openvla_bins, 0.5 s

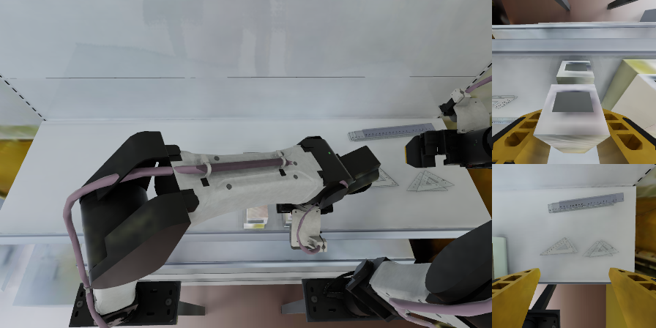R 388 -18 536, -2 11 99, 100 -1 2, 93. L 114 83 587, 2 25 97, -100 3 1, 44. Camera 620, 1 -50 -87

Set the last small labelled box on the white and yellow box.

128 128 128 128 128 128 255 127 131 134 126 123 131 107
